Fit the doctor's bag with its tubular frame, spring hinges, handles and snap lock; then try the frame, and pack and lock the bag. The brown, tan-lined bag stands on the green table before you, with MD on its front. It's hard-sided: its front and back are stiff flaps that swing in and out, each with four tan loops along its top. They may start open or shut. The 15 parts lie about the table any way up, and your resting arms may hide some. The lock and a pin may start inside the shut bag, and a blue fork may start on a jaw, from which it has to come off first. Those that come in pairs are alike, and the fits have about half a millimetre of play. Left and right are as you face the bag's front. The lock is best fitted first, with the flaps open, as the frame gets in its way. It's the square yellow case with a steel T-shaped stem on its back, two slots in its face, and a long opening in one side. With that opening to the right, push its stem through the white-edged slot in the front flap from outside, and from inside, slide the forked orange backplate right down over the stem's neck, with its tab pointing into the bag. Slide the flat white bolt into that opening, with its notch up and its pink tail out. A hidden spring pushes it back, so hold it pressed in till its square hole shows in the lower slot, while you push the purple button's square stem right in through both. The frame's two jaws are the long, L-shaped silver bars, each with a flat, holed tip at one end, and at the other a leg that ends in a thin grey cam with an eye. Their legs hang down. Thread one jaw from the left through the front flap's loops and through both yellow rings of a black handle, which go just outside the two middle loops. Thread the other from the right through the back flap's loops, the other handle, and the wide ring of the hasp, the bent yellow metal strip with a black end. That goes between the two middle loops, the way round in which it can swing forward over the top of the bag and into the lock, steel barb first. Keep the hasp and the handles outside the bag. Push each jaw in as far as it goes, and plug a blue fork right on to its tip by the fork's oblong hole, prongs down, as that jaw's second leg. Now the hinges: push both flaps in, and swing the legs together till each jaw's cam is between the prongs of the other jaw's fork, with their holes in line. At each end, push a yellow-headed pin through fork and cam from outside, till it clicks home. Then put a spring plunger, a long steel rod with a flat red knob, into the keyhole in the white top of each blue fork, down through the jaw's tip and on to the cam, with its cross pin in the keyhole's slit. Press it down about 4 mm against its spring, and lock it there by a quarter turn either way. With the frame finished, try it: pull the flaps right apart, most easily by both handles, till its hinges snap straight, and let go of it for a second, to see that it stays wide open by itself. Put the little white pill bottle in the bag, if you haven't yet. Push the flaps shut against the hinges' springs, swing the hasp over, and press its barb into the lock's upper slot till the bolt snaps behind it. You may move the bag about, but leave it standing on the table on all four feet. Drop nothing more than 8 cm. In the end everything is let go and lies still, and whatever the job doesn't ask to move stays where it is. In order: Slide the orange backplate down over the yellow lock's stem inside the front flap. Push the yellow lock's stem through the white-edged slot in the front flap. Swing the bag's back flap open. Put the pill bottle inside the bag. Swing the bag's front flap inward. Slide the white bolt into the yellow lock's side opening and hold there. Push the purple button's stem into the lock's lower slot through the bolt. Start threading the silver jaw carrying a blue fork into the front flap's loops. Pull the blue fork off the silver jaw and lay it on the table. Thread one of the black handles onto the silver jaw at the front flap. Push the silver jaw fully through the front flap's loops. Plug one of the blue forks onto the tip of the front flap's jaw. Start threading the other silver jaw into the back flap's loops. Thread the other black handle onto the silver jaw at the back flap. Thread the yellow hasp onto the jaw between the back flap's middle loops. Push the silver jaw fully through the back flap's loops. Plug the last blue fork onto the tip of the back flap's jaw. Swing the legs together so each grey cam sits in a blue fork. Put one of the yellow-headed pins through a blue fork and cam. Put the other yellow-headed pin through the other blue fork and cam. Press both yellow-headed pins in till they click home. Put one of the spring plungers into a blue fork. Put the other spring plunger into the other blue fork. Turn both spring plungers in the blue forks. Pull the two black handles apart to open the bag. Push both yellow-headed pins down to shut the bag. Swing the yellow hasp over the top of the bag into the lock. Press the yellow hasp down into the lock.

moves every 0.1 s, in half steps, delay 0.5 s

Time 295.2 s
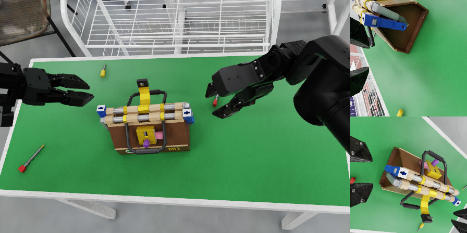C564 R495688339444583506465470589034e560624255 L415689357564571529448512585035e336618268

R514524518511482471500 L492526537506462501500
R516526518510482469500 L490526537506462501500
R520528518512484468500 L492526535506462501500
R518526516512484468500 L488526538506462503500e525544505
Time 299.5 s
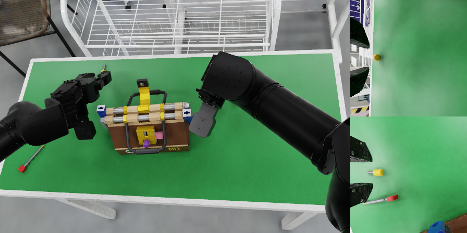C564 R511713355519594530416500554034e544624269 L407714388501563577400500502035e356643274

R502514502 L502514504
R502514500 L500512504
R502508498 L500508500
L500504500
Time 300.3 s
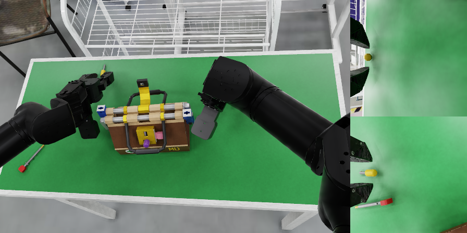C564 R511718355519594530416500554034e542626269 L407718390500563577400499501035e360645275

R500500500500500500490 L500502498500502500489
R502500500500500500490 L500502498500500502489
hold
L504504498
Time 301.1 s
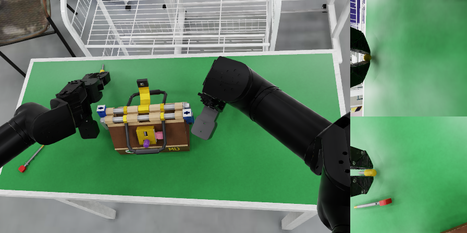C564 R511718355519594529416500554010e542626269 L407718390500563578400499500012e359645275

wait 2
R498470496 L501474488498502498490
R495438494 L501444478
R487424495506494495490 L501428470504512502490
R485432492509484491490 L506432461510520503490
R484464488511474487490 L501464458513528509490
R489486489514470484490 L505488459515532508490
R488502485512468483490 L501500458513532511490
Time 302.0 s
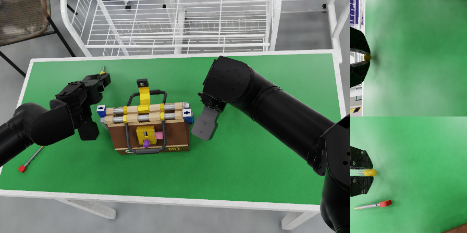C564 R512715354519594529415501553010e543625269 L407716388500564577400499501012e357644274

R490500487512468483490 L499500460513532511490
R489498489514468482490 L502498462515534508490
R490500487512470483490 L497500460515532510490
R488502485512468483490 L497502460513532511490
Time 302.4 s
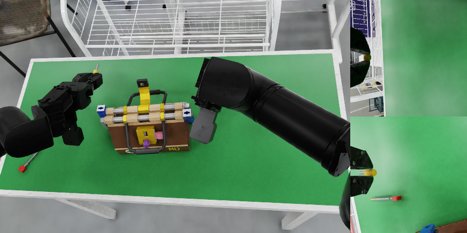C564 R510704353523589540408506540010e549620266 L407705380512557581402494519012e345638268

R490498487514468482490e516508482 L499500460513532509490
R490500483512470483490e516508482 L496498462515532510490
R486502485512470483490 L498500462515532510490
R488500487512468483490 L496500462515530508490
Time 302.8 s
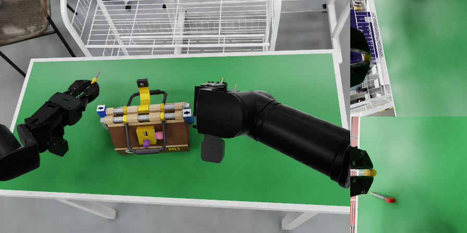C564 R508704350524581553403516519010e552620263 L407705373527549583410483540012e337635261

R490502485512468483490 L492502463515530510490
R492500487512470483490 L492502463515530510490
R490502485512470483490 L492500467515530510490
R490500487512470483490 L492502467513532511490
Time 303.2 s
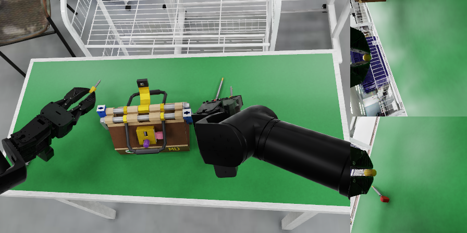C564 R507704349521572567404528499010e556620260 L408704365544542579424471558012e332633256

R490502485512468483490 L490500467513532511490
R490500485512468483490 L490500467515530510490
R494502485512470483490 L490500467517530510490
R492500487512470483490 L492500467515530510490
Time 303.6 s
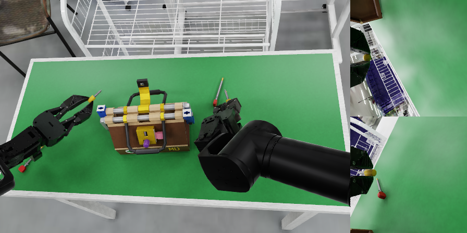C564 R505703347513562577411542482010e559620257 L408704357559537572442459570012e329631252

R492502485512470481490 L492500467515530510490
R492500485514470480490e516504478 L494498468515530510490
R492502485512470483490e516504478 L493496471517530510490
R494504485510470483490 L493494473517530510490
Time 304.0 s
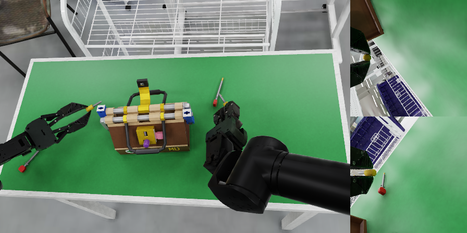C564 R503703344502553585424555467010e562619254 L407703349573534560463447576012e329631251

R492500487512470483490 L493494473517530510490
R493500489514470482490 L512492484513522507490
R492502487512470484490 L530494497506512503490
R499502492507484491490 L528492501504506502490
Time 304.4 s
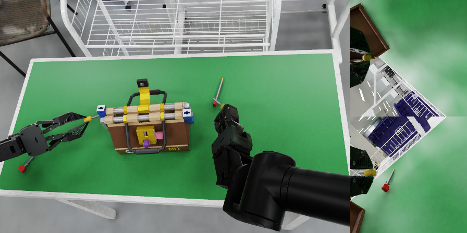C564 R502703342489545589441569458010e564618251 L407704341583534545485436575012e330632253

R499502494507484489490 L510492503
R491496493512474484490 L499494506
R497500488514470482490 L499494506
R497502488512470483490 L499494506
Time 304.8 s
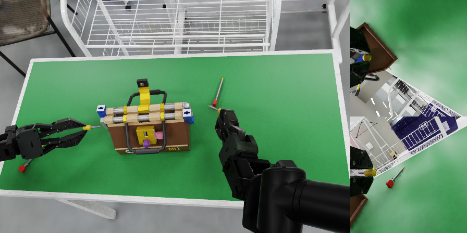C564 R500703339474539588461580453010e567617248 L409704336587535534501430571012e331633255

R497502488512470483490 L500494504
R497500490514470482490 L498494504
R493502495509482489490 L498494504
R488502499504494496490e483480530 L499494506
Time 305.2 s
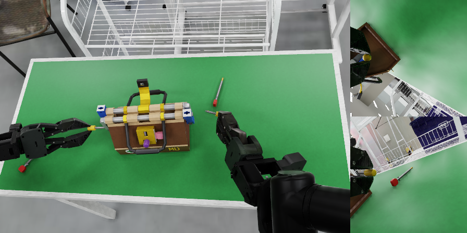C564 R498702338465536586475585454010e568616247 L410704336587536533502430571012e332633256

R480498500502496498490e478476539 L501494506
R484498500 L500494504
R486498500502496498490 L500494504
R482498500 L500494504
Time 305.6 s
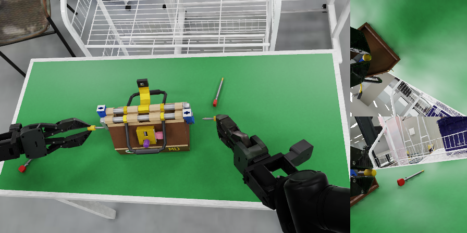C564 R497703335451533581496591459010e568613247 L410704336587536533502429571012e332633256

R488498501e479482529 L499494506
R494498501e483482526 L499494506
L499494506
L498494504
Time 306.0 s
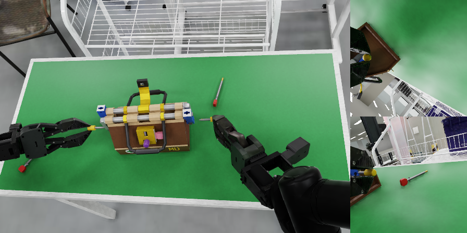C564 R494703335450533580498592460010e565610252 L410703336587536533502429571012e332633256

L498494504
L498496504
L500496504
L500496504
